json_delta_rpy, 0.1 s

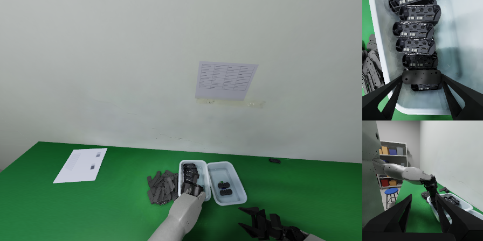R 290 -215 286, 30 94 13, 95 -31 0, 54. L 472 -17 74, 40 6 -91, -19 -97 -15, 85. Base. Camera 155 60 949, 76 -1 -65, 0 -100 2

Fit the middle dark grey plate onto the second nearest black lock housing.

{"right": {"grip": 0.61}, "left": {"position": {"x": 1.9, "y": 6.1, "z": -0.8}, "rotation": {"roll": 0.3, "pitch": -0.2, "yaw": 0.4}, "grip": 0.86}}
